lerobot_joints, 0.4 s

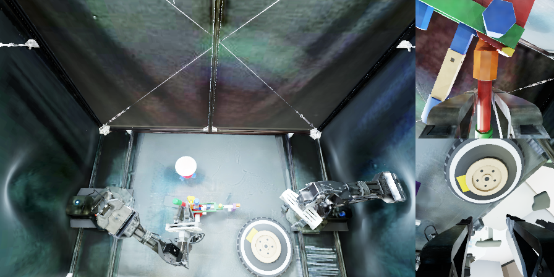R joints 6 -42 30 16 91 150, -82 -295 269, -28 14 -95, -76 -63 13, 42. L joints -32 29 12 63 108 18, -7 108 169, 99 -3 -12, -3 91 -42, 13. Camera -213 27 1238, 44 -1 -90, 1 -100 2
{"right_j1.pos": 5.6, "right_j2.pos": -42.5, "right_j3.pos": 29.6, "right_j4.pos": 15.6, "right_j5.pos": 91.2, "right_j6.pos": 150.0, "right_grip.pos": 65, "left_j1.pos": -32.1, "left_j2.pos": 28.7, "left_j3.pos": 12.0, "left_j4.pos": 63.5, "left_j5.pos": 107.6, "left_j6.pos": 17.8, "left_grip.pos": 20}

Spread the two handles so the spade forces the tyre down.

{"right_j1.pos": 5.6, "right_j2.pos": -42.5, "right_j3.pos": 29.6, "right_j4.pos": 15.6, "right_j5.pos": 91.2, "right_j6.pos": 150.0, "right_grip.pos": 65, "left_j1.pos": -32.4, "left_j2.pos": 27.4, "left_j3.pos": 11.6, "left_j4.pos": 64.4, "left_j5.pos": 108.2, "left_j6.pos": 17.5, "left_grip.pos": 0}
